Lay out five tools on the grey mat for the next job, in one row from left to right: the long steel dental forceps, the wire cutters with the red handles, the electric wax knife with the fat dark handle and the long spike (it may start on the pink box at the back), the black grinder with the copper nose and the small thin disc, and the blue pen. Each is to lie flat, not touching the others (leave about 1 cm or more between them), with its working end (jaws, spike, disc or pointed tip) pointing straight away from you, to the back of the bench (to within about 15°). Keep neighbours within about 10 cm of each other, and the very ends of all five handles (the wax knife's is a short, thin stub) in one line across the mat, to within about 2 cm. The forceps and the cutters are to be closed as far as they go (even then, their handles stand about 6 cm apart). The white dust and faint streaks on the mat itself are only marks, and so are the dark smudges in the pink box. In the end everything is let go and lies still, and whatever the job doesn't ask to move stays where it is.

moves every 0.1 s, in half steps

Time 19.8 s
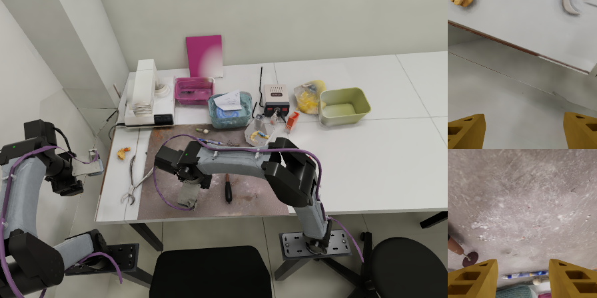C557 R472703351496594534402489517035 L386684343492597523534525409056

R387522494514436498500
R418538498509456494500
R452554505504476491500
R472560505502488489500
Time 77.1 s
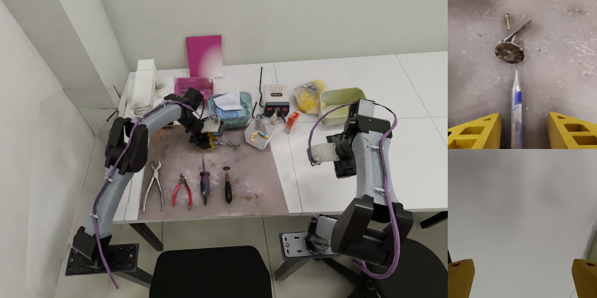C557 R583684357507597524489477597072 L488721398560579485477499403031

L503518504
L500518502
L500518502
L500518502
L500518502501500504469
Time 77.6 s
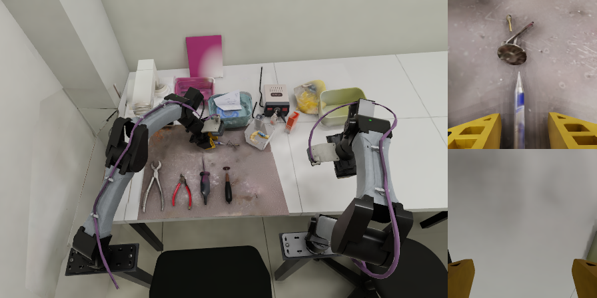C557 R583684357507597524489477597072 L489721399561578485477499403021

L498518500501500504469
L496516499499500506490
L495516497499500506494
L495516497499500506494
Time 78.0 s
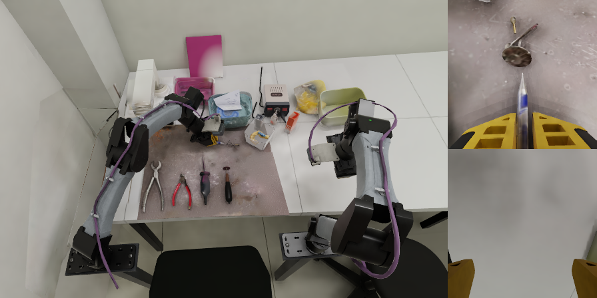C557 R583684357507597524489477597072 L489721399561578486477500403008

L493516497499498506494
L492508499
L491500497501498504494
L493470497507498503494
L493438497510498500494
L491412497512494500494
L490382502514488501494
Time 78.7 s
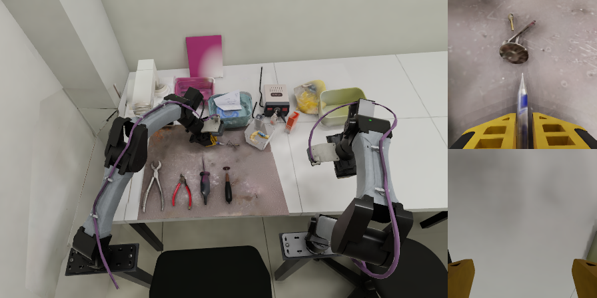C557 R583684357507597524489477597072 L488721399560579487477501403008

L500384500506468511494
L511388494496448521494
L531410470485420531494
L547432447479400540494
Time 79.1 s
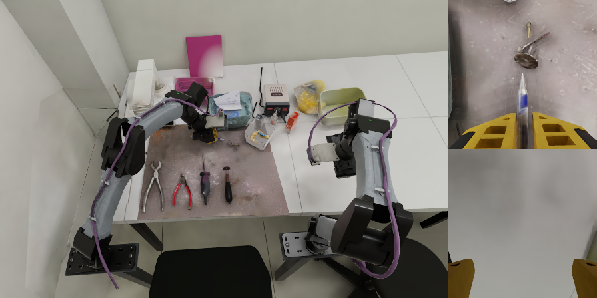C557 R583684357507597524489477597072 L490715398549587497502496400008

L555438433484384537494
L554434438496372533494
L543426444510362523494
L537418455523356512494
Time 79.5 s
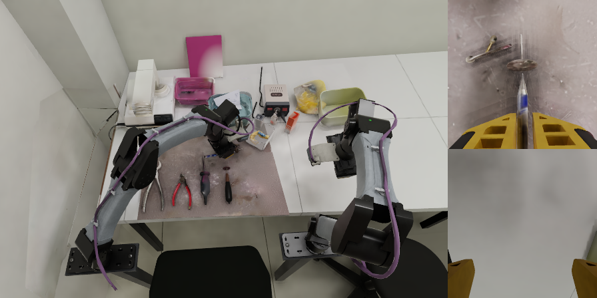C557 R583684357507597524489477597072 L500717384527596509546495411008

L531412458533354494494
L534406461547354481494
L535400459556360463494
L542392460566364448494
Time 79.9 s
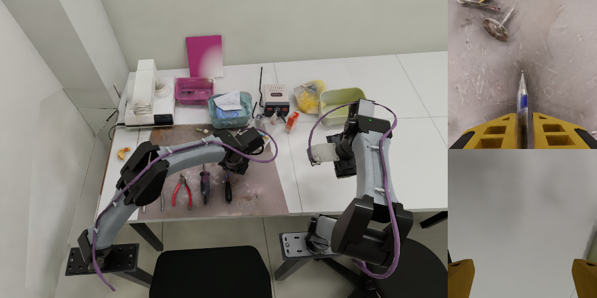C557 R583684357507597524489477597072 L507716369504593536591511461008

L539400454563388442494
L537404457558408441494
L524436473545436455494
L514464489533458470494
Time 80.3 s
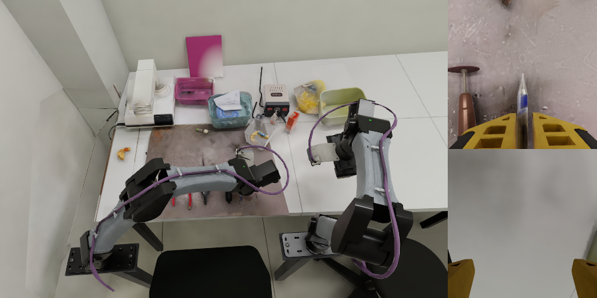C557 R583684357507597524489477597072 L513715358500583556600502497008

L507488505521472482494
L501514516515480491494
L500522514510486498494
L502512514510490498494
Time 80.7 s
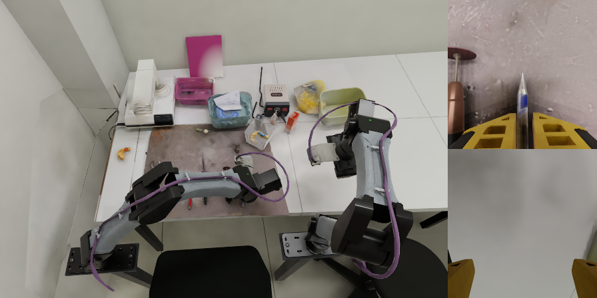C557 R583684357507597524489477597072 L512721358495581559600502504008

L508488513509492492494
L506490509507494493494
L505490507505496493494
L505490507503496493494
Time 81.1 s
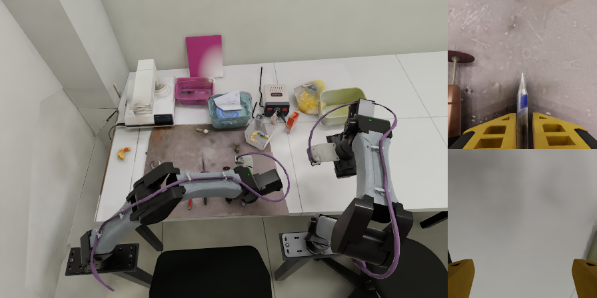C557 R583684357507597524489477597072 L513721359495579561600502505008

L505490505503496493494
L505490505503496493494
L505490505503496493494
L505490505503496493494
L505490505503496493494
L503490506
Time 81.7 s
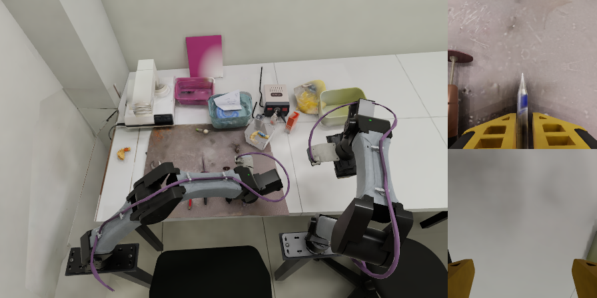C557 R583684357507597524489477597072 L513721359496579561600501507008

L503490504
L501490504
L498490502
L498490502
L498492502
L498492502
L500492502
L500492502
L500492500
L500492500
L500492500
L500492500
L500492500
L500492500500500500516
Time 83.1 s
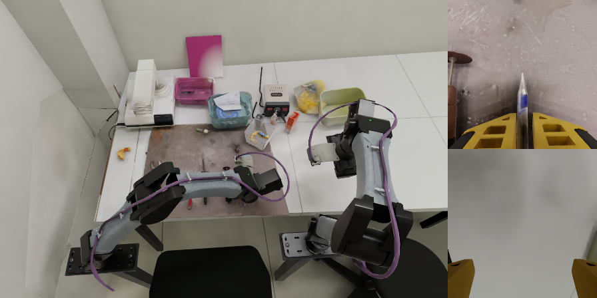C557 R583684357507597524489477597072 L513721359496579561600499508009

L500492500500500500516
L500492500500500500512
L500492500
L500492502
L500492502
L502492502
L502492502
L502492502
L502492502
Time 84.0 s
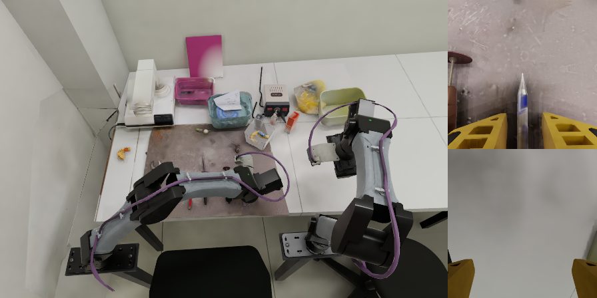C557 R583684357507597524489477597072 L513721359496579561600499508022

L502488502
L502484502502500498500
L502460500503500493500
L500438500506500489500
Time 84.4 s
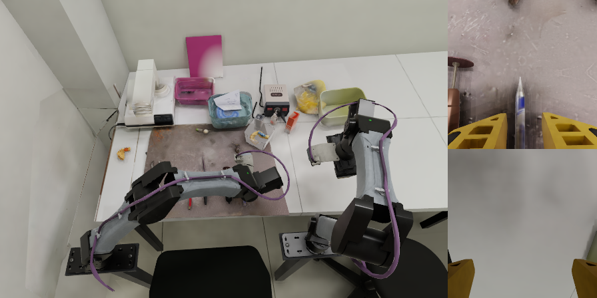C557 R583684357507597524489477597072 L514718359497579562600497508022

L498422500506500487500
L493424497506500487500
R496500503500502500500 L477456496501496492500
R491500506500506500500 L460488493494492499500
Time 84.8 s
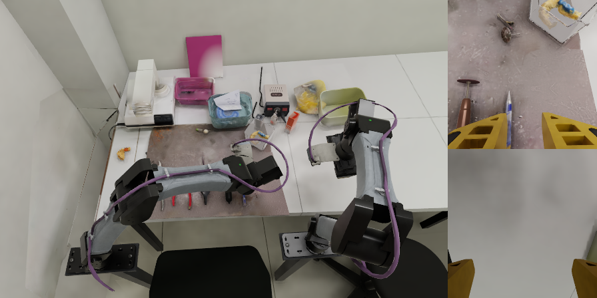C557 R583684357507597524489477597072 L515701360507575565598484508022

R459502522500504502488 L420508496486482502500
R431504537499502504488 L388510498480474502500
R390510554497492507482 L351502498474468501500
R372510568497490507487 L342492500471464495500
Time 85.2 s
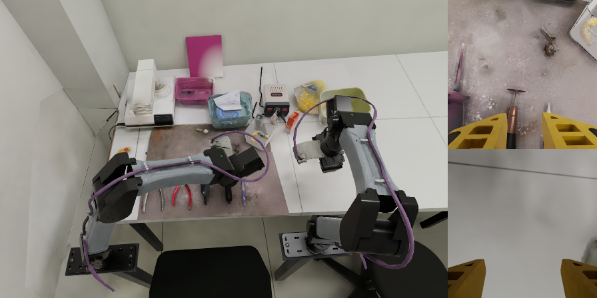C557 R573686360505598520484481597054 L500698362500578562597485520022

R359514576499488508481 L337490497468464493500
R356520579501488508487 L338496490468466493500
R353528577501488508494 L339502486466468492500
R351534575499486508500 L341506484464468492500
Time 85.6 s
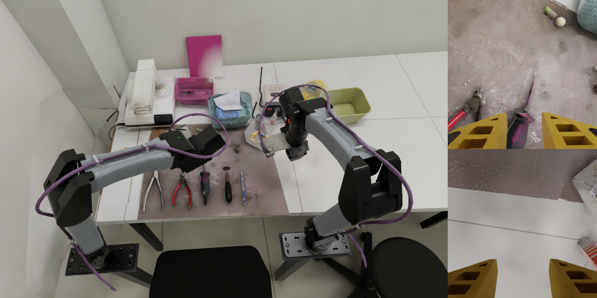C557 R547692372499599515469486594036 L469689366492584553587480545022

R349540576497486509500 L343504483466470490500
R349546574497486509500 L347504483465470488500
R352554569495484507500 L348504480465474486500
R354558561493484507500 L354504481467476486500
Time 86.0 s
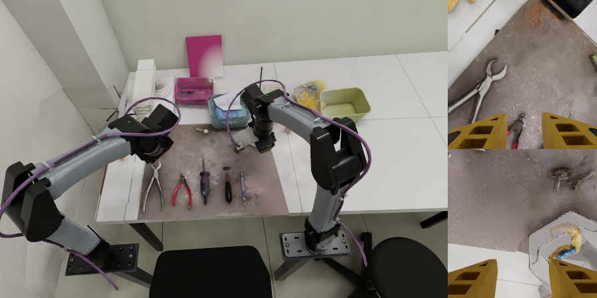C557 R524701384498599512459488590036 L440683370488589544572477566022

R381552548495488507500 L367506483469480485500
R402542534496490509500 L383508484473482485500
R438524517496496509500 L422516485477490488500
R459510509497498509500 L457520485480496491500
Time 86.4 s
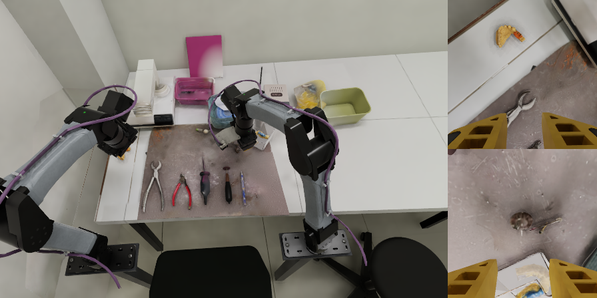C557 R512707390497599511454489588036 L418679371486592538557476579022

R474504501497500507500 L493524485482506493500
R477504496497500507500 L510524486486510492500
R477504496497500507500 L514522489489510494500
R477504496497500505500 L514520489489508494500
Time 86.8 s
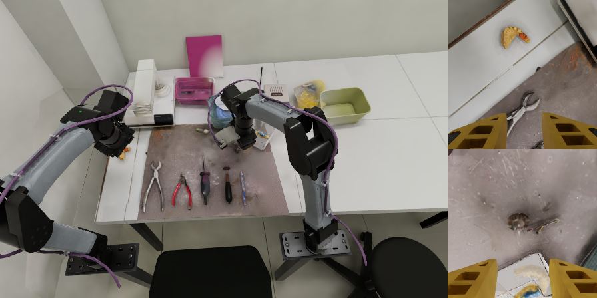C557 R511707390496599511454489588036 L417680370487592536556477579022

R477504496497500505500 L514522489489508494500
R481506495497500505500 L514520489489508494500
R489506496 L513520492489506496500
R495504497 L509518492491504497500
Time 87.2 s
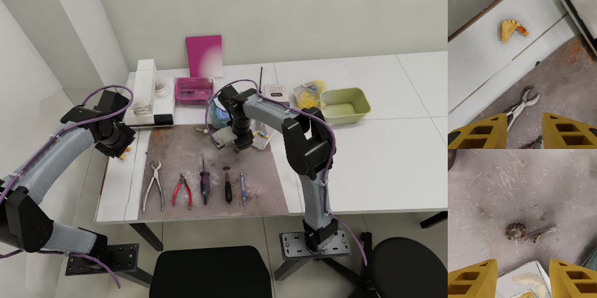C557 R509707390494599510454489588036 L418680370490593535558477578022

L505518495492502499500
L501516496494502501500
L500514498
L500508498
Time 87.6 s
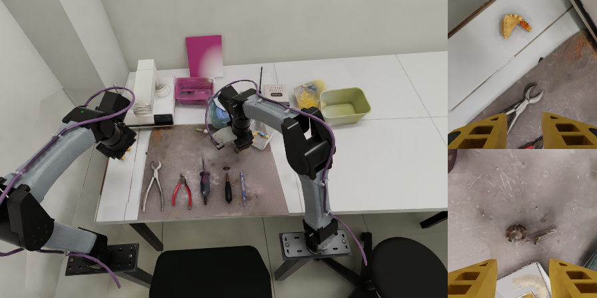C557 R509707389494599509454489588036 L418682369491594532559479578022

hold
hold
hold
R500502498500498500510
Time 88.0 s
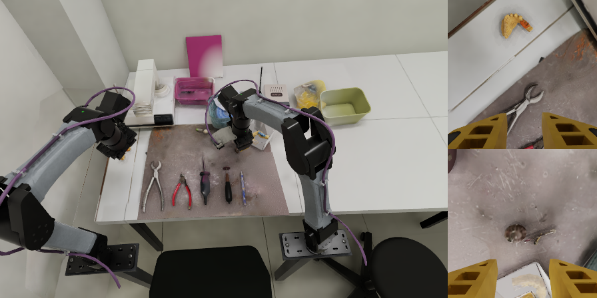C557 R509707389494599509454489588036 L418682369491594532559480578022

R497502496500496498510
R497516494495496497505
R497528492493496495500
R499540492491496494500
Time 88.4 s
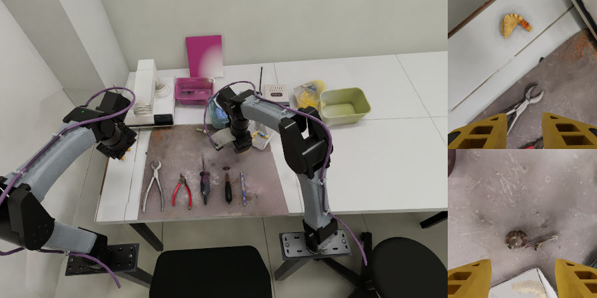C557 R508710389495600507453491588045 L418682369491594532559480578022

R501540494491498494500
R501530496493498495500
R502522500495498497500
R502516500495498497500
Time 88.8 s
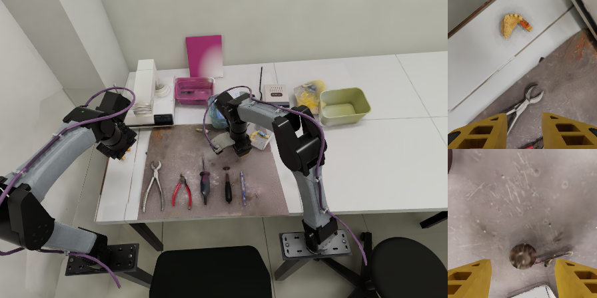C557 R508715388498600503453496588045 L418682369491594532559480578022

R500512500
R502514500
R504516497495498497500
R504516497
